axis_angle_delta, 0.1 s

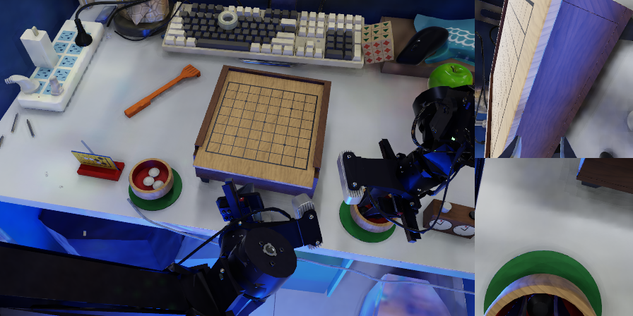R 407 -194 30, -6 40 -91, 99 17 1, 18. L 377 -10 81, 94 -3 -33, -33 -32 -89, 25. Camera 75 -28 605, 57 8 -82, 13 -99 0

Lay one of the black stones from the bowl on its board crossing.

right position: 0.0 0.0 0.0; rotation: 0.90 0.28 -0.32 0.2; gripper: 0.0
left position: -0.7 -0.5 -0.7; rotation: -0.74 0.65 0.17 11.5; gripper: 2.6
